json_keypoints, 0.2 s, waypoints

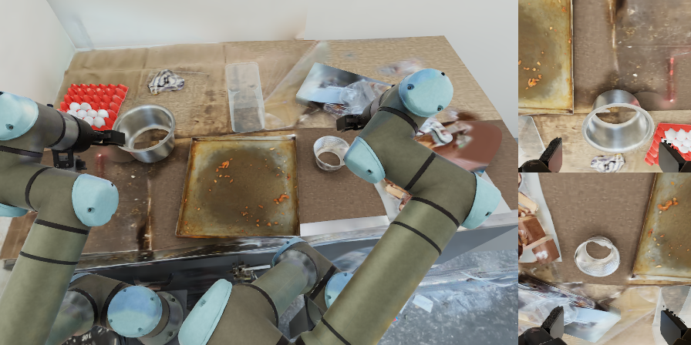R 378 -332 437, 49 -2 -87, 0 100 -2, 88. L 373 329 431, 48 -1 -88, 1 100 0, 87. Camera -111 -47 1051, 51 -2 -86, -6 -100 -1
{"right": {"points": [319.0, -330.5, 541.3, 378.3, -386.1, 438.0, 378.1, -278.6, 436.0]}, "left": {"points": [315.0, 329.5, 536.6, 373.2, 382.3, 431.3, 372.3, 275.2, 431.5]}}

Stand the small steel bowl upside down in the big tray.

{"right": {"points": [326.3, -332.5, 537.0, 382.4, -368.1, 431.5, 384.2, -300.9, 431.2]}}
